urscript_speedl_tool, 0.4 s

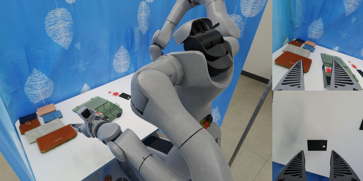R 151 685 1008, 11 97 21, -88 0 47, 87. L -265 597 638, -59 40 70, 65 -29 70, 94. Camera 756, 0 56 83, 100 0 0

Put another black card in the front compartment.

speedl(in_tool([0.001, -0.001, 0.003, 0.00, 0.00, 0.00]), a=5) # right
rq_move(71) # right
speedl(in_tool([0.000, 0.000, 0.000, 0.00, 0.00, 0.00]), a=5) # left
rq_move(53) # left
